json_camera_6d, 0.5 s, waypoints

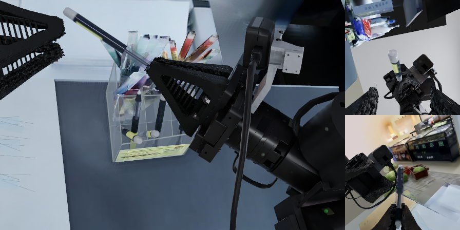R -11 -44 546, -85 -53 1, 28 -42 86, 7. L -118 -72 522, 92 -22 33, 25 -32 -91, 50. Camera 717, 26 -49 -83
{"right": {"position": [-0.011, -0.044, 0.546], "rotation": [0.453, -0.733, -0.507, 0.278, -0.424, 0.862], "gripper": 0.007}, "left": {"position": [-0.118, -0.072, 0.522], "rotation": [-0.304, -0.923, 0.236, 0.253, -0.317, -0.914], "gripper": 0.050}}

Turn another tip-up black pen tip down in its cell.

{"right": {"position": [-0.012, -0.043, 0.546], "rotation": [0.450, -0.735, -0.506, 0.273, -0.426, 0.862], "gripper": 0.000}, "left": {"position": [-0.103, -0.099, 0.544], "rotation": [-0.294, -0.917, 0.268, 0.248, -0.344, -0.906], "gripper": 0.052}}
